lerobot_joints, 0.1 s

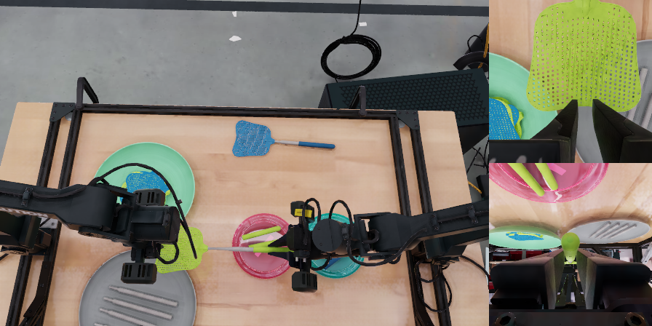R joints 6 78 33 6 4 5, -24 -94 126, 0 80 -60, -100 1 1, 12. L joints -3 88 71 -60 -1 -3, -21 146 159, 0 -24 -97, -100 2 0, 11. Camera -189 -28 1021, 37 0 -93, 2 -100 1
{"right_j1.pos": 5.6, "right_j2.pos": 77.9, "right_j3.pos": 32.7, "right_j4.pos": 6.4, "right_j5.pos": 3.9, "right_j6.pos": 4.9, "right_grip.pos": 15, "left_j1.pos": -3.4, "left_j2.pos": 87.5, "left_j3.pos": 71.2, "left_j4.pos": -59.9, "left_j5.pos": -1.2, "left_j6.pos": -2.5, "left_grip.pos": 14}

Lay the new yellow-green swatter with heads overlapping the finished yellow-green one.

{"right_j1.pos": 6.2, "right_j2.pos": 75.7, "right_j3.pos": 30.5, "right_j4.pos": 7.3, "right_j5.pos": 4.7, "right_j6.pos": 5.2, "right_grip.pos": 0, "left_j1.pos": -3.8, "left_j2.pos": 81.1, "left_j3.pos": 58.4, "left_j4.pos": -51.1, "left_j5.pos": -1.4, "left_j6.pos": -2.8, "left_grip.pos": 13}
